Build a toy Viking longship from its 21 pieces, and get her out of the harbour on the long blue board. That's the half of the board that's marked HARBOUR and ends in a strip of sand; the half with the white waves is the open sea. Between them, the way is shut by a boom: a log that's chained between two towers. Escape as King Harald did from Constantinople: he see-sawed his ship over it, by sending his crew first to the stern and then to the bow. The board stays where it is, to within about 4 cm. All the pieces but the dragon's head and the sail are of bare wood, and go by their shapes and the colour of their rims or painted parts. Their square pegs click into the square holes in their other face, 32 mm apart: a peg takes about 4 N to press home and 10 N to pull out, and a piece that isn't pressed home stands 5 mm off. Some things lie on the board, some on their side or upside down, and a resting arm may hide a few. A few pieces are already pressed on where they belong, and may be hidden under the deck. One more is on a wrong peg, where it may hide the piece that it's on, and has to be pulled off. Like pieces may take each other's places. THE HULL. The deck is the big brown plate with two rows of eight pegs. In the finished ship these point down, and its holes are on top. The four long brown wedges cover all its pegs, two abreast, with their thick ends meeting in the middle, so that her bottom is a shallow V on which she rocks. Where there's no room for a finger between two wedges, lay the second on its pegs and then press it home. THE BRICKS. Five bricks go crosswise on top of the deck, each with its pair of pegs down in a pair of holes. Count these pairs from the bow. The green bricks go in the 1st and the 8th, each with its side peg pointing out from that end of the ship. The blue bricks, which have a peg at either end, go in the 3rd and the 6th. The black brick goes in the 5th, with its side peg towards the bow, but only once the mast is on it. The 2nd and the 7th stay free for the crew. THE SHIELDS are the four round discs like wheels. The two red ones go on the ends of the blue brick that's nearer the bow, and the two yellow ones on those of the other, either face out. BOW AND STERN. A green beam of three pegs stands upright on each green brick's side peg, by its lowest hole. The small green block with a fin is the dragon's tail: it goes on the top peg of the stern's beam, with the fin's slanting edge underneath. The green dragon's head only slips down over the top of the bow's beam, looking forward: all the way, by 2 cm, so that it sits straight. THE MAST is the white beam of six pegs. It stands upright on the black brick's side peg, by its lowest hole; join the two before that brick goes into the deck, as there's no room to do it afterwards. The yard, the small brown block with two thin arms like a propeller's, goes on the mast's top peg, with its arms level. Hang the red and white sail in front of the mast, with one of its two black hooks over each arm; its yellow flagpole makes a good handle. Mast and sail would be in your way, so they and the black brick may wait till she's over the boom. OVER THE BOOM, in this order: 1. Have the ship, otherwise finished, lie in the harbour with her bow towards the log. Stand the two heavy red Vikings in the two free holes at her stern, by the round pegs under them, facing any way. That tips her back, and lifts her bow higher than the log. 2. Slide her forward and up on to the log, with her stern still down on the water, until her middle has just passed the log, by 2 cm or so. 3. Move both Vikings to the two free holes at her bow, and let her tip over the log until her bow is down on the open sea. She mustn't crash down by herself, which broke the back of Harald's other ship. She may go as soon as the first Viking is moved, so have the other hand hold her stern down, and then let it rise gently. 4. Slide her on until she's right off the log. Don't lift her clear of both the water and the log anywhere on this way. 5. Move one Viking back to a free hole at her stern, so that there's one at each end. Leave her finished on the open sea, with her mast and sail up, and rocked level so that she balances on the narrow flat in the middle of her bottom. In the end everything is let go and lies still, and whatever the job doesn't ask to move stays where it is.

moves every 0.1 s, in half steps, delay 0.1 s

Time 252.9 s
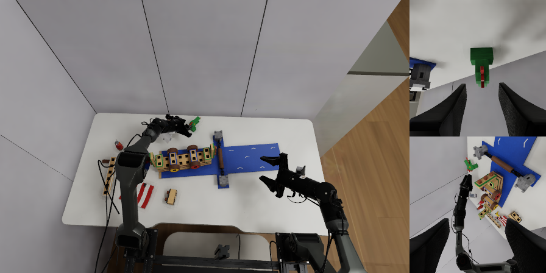C561 R553707328433549556502576435074 L480758406550571549430500572041

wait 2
L510512509
L518524519500498500500
L524534524
L523536526
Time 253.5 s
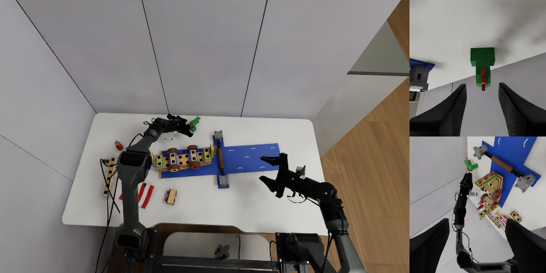C561 R553707328433549556502576435074 L482760408551571549430500572041

L521534524
L518532524
L509520516
L503510508
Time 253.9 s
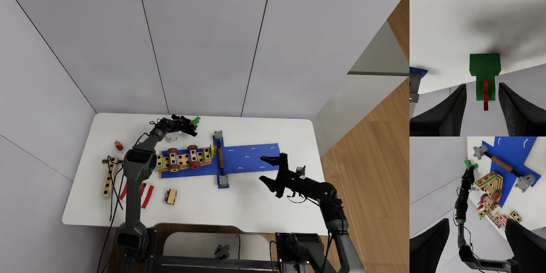C561 R553707328433549556502576435074 L486766411551571549430501571041

L497502503500500503467
L496500504502500504467
L496500502502500504481
L496502502502500504489
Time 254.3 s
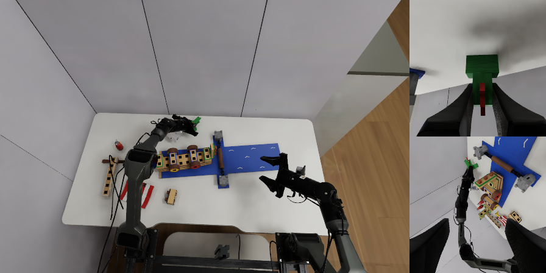C561 R553707328433549556502576435074 L486766412551571549429501571021

L497502500501500501489
L497502500501500501489
L497474500
L497446500
L522410485501508501490
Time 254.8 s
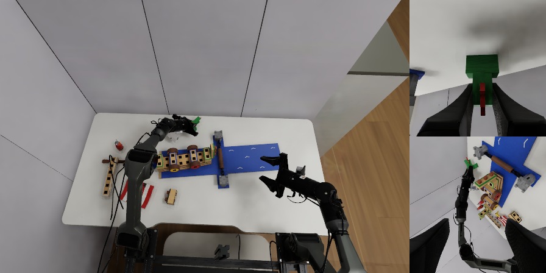C561 R553707328433549556502576435074 L486766412550571550429500571021

L549382469503520500490
L586372440504536498490
L607376416504546501490
L611388393503552503490
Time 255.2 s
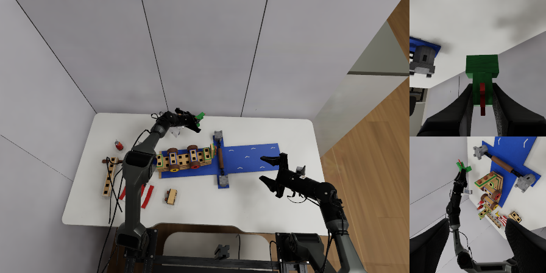C561 R553707328433549556502576435074 L494749408554571546438497578021

L609396380500554506490
L597414364498556509490
L585430351494558513490
L567454340490560518490
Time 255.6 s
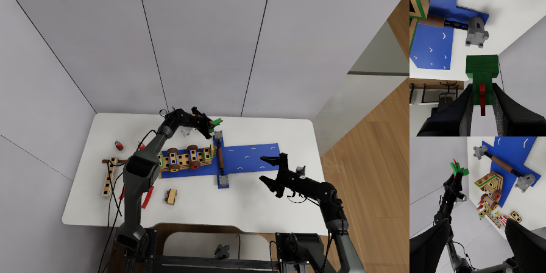C561 R553707328433549556502576435074 L512733389563572528464495593021

L553474333486560522490
L528508372488544519490
L508536413491528513490
L496534456493514507490
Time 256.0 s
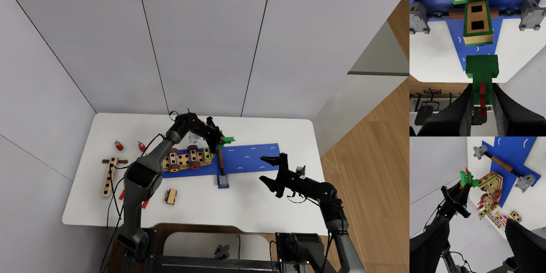C561 R553707328433549556502576435074 L521730366561579505493499600021

L493518481497506503490
L495502493
L495500493
L497500495
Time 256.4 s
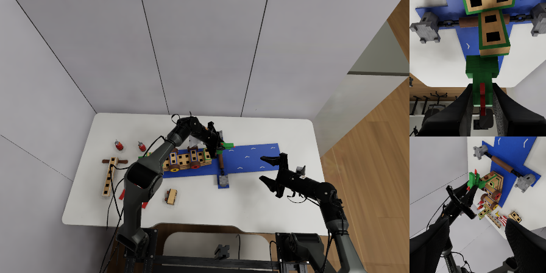C561 R553707328433549556502576435074 L521733363559581502497500600021

L497500495
L497500495
L497500495
hold
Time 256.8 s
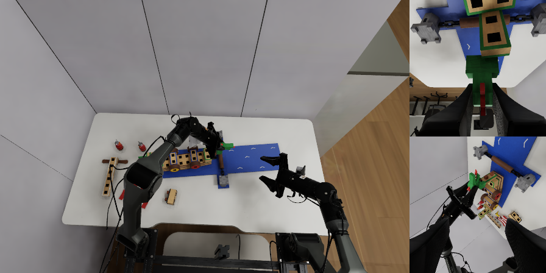C561 R553707328433549556502576435074 L521733362559581502497499600021

hold
hold
hold
L500480500
L501458501
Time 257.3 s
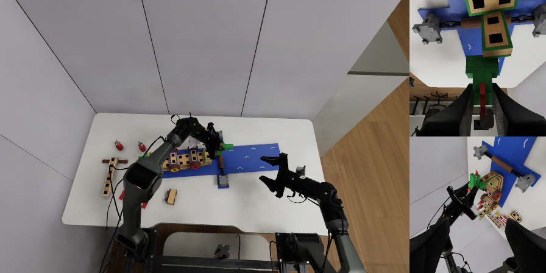C561 R553707328433549556502576435074 L521733362559581502497500600021

L501440501
L500430503
L499450504
L498472506
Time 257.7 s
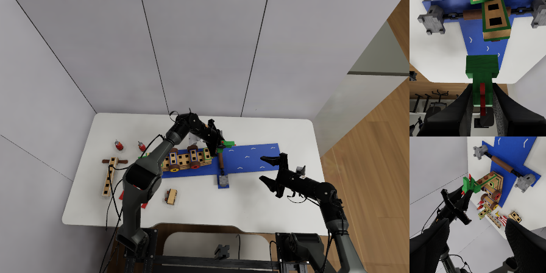C561 R553707328433549556502576435074 L521725361560580501498501600021

L498488506
L498492506
L499492507
L499492507
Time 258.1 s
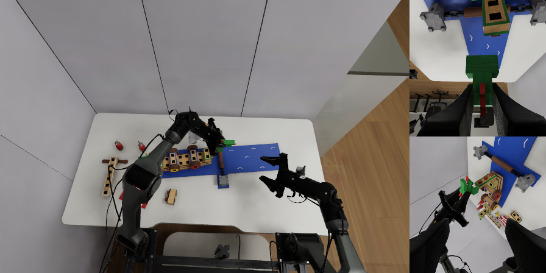C561 R553707328433549556502576435074 L521724361559580501498501600021

L499494504
hold
hold
hold
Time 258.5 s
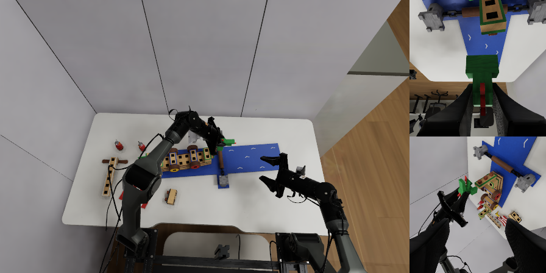C561 R553707328433549556502576435074 L521723362559581502497500600021

hold
L477498511501492487490
L454496521499484475490
L452518524500482473490
L465536525503482479490
L484532515504490487490
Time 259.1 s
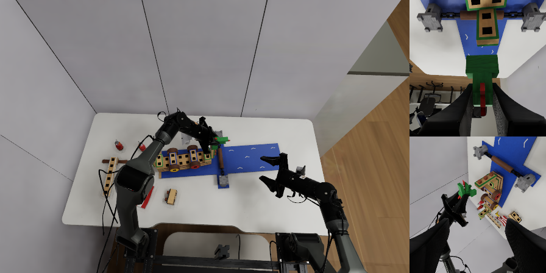C561 R553707328433549556502576435074 L514724365566575505490502599021

L499516504504496493490
hold
hold
hold
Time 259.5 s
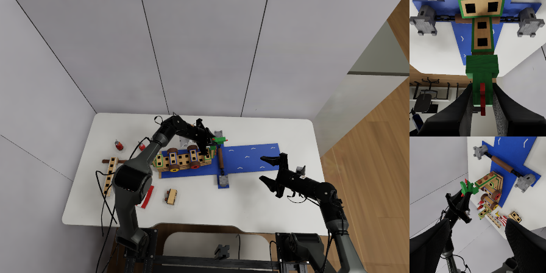C561 R553707328433549556502576435074 L512727366569572508488501599021

hold
hold
hold
hold
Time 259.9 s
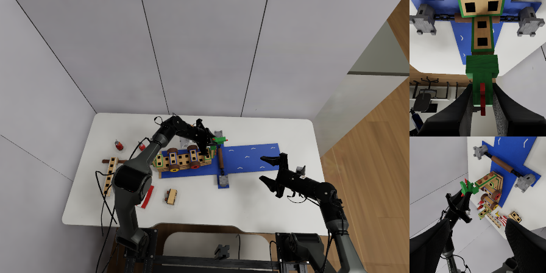C561 R553707328433549556502576435074 L513727366569572509487501599021

hold
L499502501
L499504501
L500506500
L501508501
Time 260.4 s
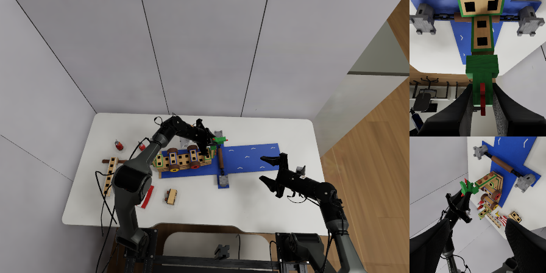C561 R553707328433549556502576435074 L513727366569571509487500599021

L501510501
L500510503
L499512501
L500516500
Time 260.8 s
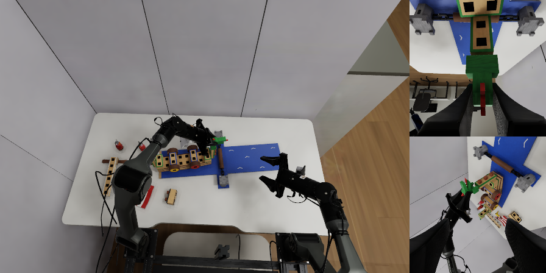C561 R553707328433549556502576435074 L513728366570571509487500599021

L514528502496500510490
L527540506495500517490
L539546508494500524490
L540546506496500529490
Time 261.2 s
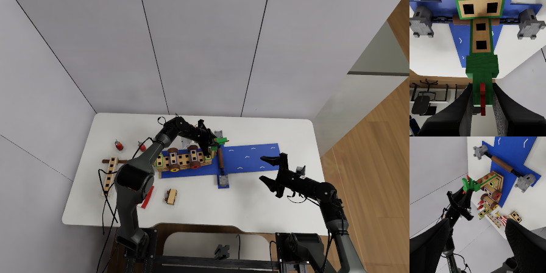C561 R553707328433549556502576435074 L515731366566574509487500599021

L524538506497500521490
L509526502496500513490
L501516501498500506490
L500510500
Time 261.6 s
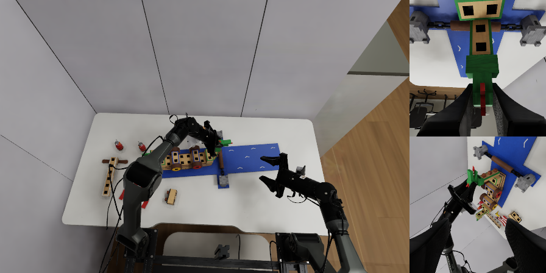C561 R553707328433549556502576435074 L519735367559580508486500599021

L500508500
L500510500
L500510500
L501508499
L500504500
hold
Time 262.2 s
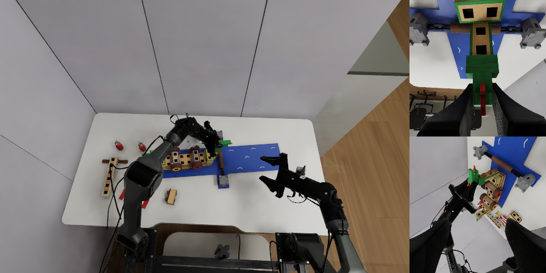C561 R553707328433549556502576435074 L519736367558581508486501599021

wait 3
L501508499
L503514497
L500518497
L497520497
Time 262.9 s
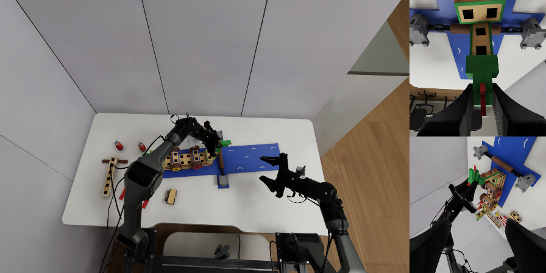C561 R553707328433549556502576435074 L519737367558581507486501599021

L497522497
L496526496497500500490
L499516499
L500506500499498499490
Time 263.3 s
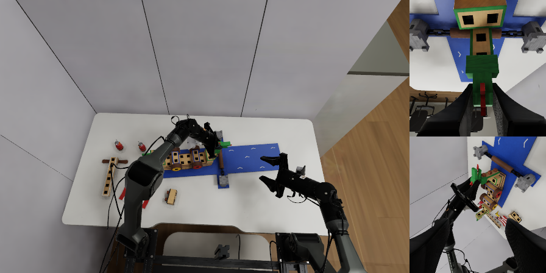C561 R553707328433549556502576435074 L518740367557582507487500599021

hold
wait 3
L496496499501498496490
L491490498501500493490
L484482497502500489490
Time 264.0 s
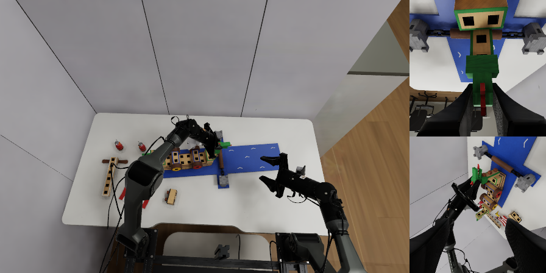C561 R553707328433549556502576435074 L518740367558581507487501599021

L477474496503502484490
L474470496503502484490
L476472497503502484490
L479476497502500486490
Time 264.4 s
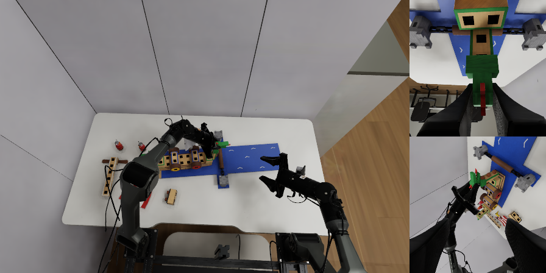C561 R553707328433549556502576435074 L516737366564576507487501599021

L481480497504500487490
L487484496502500491490
L493488499
L496492499501502499514
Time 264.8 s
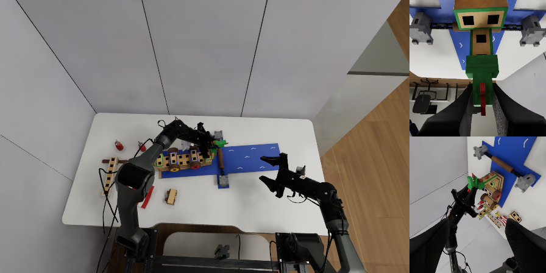C561 R553707328433549556502576435074 L514735366569572508487501599021

L496494499501502499513
L496492499503500500508
L496494499
L497494500
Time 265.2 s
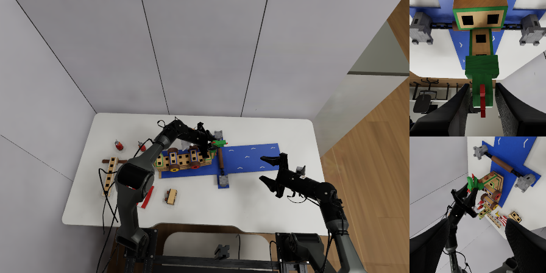C561 R553707328433549556502576435074 L513735366569572509487500599032

hold
L480480498
L461462495
L423464512513510509514
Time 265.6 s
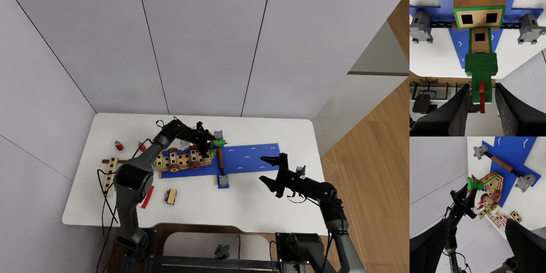C561 R553707328433549556502576435074 L512732366569571510487499599032

L392476525527520518514
L367506545543532533507
L353524559556540542500
L345534563558548549500
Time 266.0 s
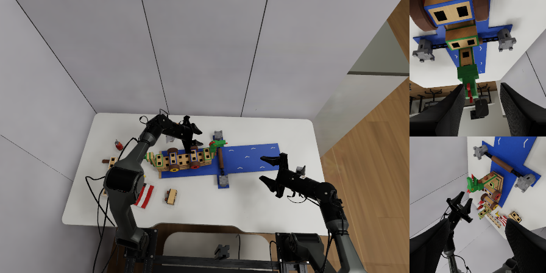C561 R553707328433549556502576435074 L494730371563576514497484599045

L339536560557552553500
L334536551550554555500
L331540545544556558500
L328538534536558559500
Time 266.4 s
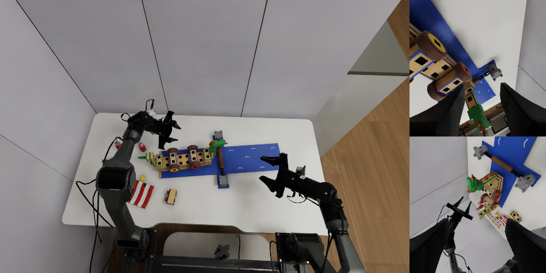C561 R553707328433549556502576435074 L468734379547585523532459586045

L326536527533558559500
L322532516528560559500
L321530509523560561500
L320528500516562563500
